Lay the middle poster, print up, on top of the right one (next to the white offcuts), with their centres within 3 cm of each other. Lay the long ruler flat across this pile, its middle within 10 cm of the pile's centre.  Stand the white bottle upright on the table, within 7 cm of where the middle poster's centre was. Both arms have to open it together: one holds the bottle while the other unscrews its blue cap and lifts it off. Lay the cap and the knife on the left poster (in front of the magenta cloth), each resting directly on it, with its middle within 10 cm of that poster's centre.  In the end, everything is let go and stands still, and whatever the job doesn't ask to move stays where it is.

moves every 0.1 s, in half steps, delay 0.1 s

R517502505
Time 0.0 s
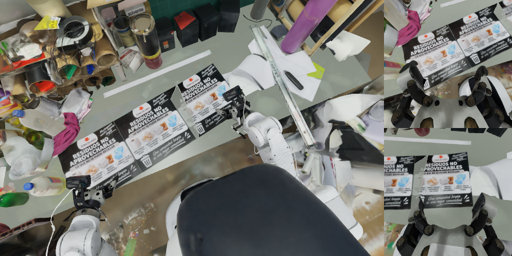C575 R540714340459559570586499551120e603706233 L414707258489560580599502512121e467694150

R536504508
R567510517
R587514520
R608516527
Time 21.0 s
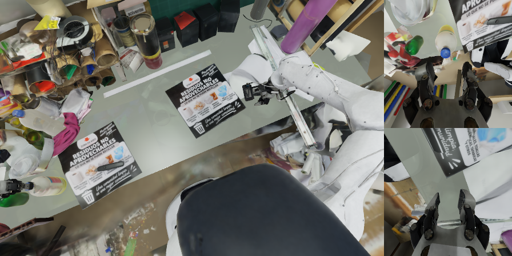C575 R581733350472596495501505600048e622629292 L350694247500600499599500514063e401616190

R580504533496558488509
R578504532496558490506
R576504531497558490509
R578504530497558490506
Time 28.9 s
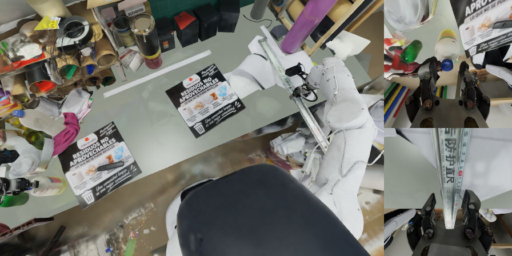C575 R636748362498600503592500540046e619646294 L349704249500600499599500513031e401620194

R500502500500500500460 L499500497500500500469
R500500500500500500466 L499500497500500500473
R500500500500500500469 L499500497500500500473
R500500500500500500469 L500500500498500499473
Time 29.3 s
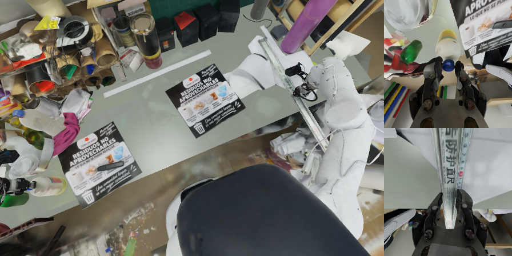C575 R636748362498600503592500540032e619647294 L349704248500600500599500513029e401620194

R500500500500500500469
R500492500 L500486500
R500484500 L500472500
R501470503 L499458502
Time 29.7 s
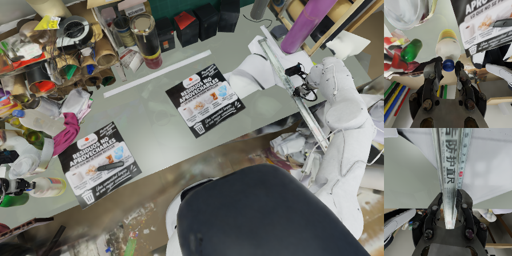C575 R636747362498600503592500540032e620645293 L348702248500600498599500513029e401619194

R501462503 L500450504
R498448504 L500456506
R498438504 L501466507
R498438506 L500482504e505480504
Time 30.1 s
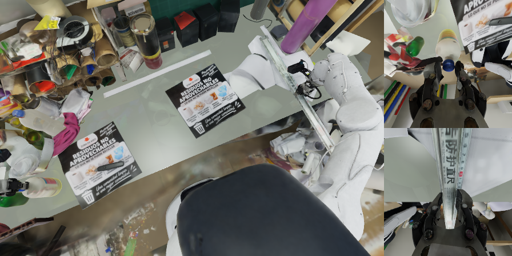C575 R637738361499600502592500540032e623639292 L348694248500600498599500513029e402616193

R498442506 L500492504e506482507
R497456503 L497496501
R497466503e519492486 L499496502
R499482502e513500490 L500496504
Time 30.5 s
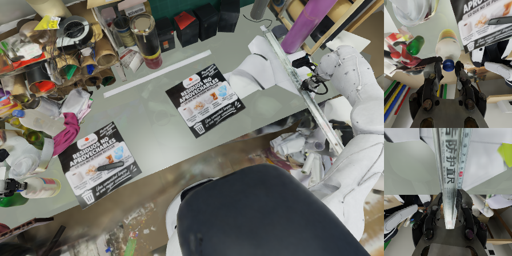C575 R637729361500600502592499540032e627635289 L348694247500600498599500514029e402615194

R496492505 L500496504
R497498503 L500498504
hold
hold
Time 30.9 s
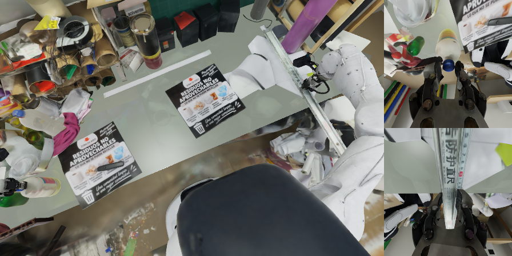C575 R637728362499600503592500540032e628634288 L349693248500600498599500513029e402614194

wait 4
R482500497 L516500509500506500490
R464500494 L532500517500512500490
R435500489 L552500530503520499490
R422498485 L564500535502526501490
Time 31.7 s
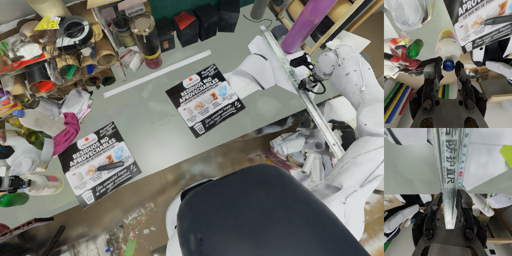C575 R630728361499600503592500539032e629633288 L354693252500600499600500505029e403613193

R404498482 L579500543500532500490
R395498481 L590500550501534498490
R390498479 L595500554501536498490
R385496481e491502507 L594498556500538500490
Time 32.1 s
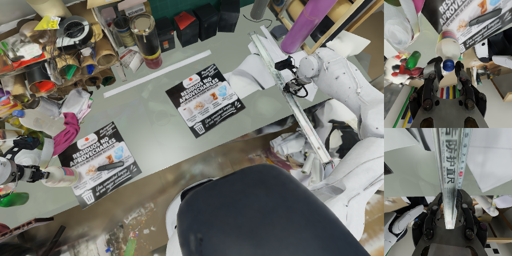C575 R610729356500600502592500538032e629631288 L371694261501600499598499481029e403610193

R382496482e487504512 L595498554500538500490
R384500478499494502490 L595498554500538500490
R386502477 L595500554500538500490
R387502480 L595502552500540500490
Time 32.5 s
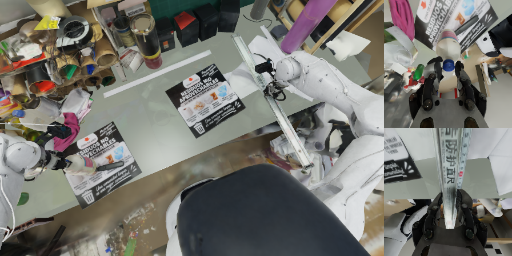C575 R587728353499600502592500539032e624631291 L390693272500600499590500456029e406607199

R387500480 L596502550500540500490
R388500478 L595502552500538500490
R388500478e454512527 L595502552500538500490
R388502478e451518525 L594502551500538500490
